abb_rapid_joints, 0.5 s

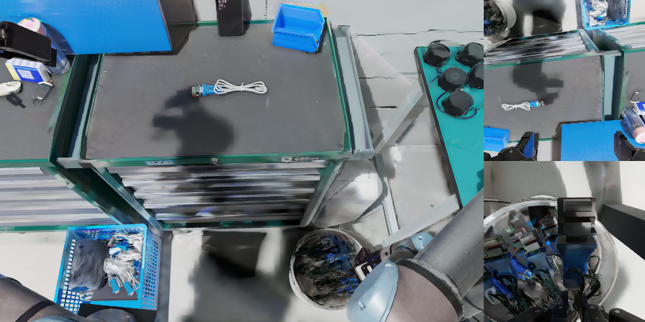R joints 44 2 123 -192 -80 -136, 256 -304 -445, -15 42 -90, -99 -1 16, 14. L joints 71 -127 113 -103 -82 -14, 374 353 417, 48 -2 -88, 3 100 -1, 88. Camera 77 13 751, 43 7 -90, 9 -100 -4
T_ROB_R: MoveAbsJ [43.9,2.2,123.4,-191.6,-80.1,-136.4], vmax, fine, tool0;
T_ROB_R: g_MoveTo 14.1;
T_ROB_L: MoveAbsJ [71.3,-126.6,112.8,-103.4,-82.4,-14.3], vmax, fine, tool0;
T_ROB_L: g_MoveTo 87.6;

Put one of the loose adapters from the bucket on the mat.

T_ROB_R: MoveAbsJ [60.2,-31.6,130.7,-171.4,-91.3,-116.0], vmax, fine, tool0;
T_ROB_R: g_MoveTo 0.4;
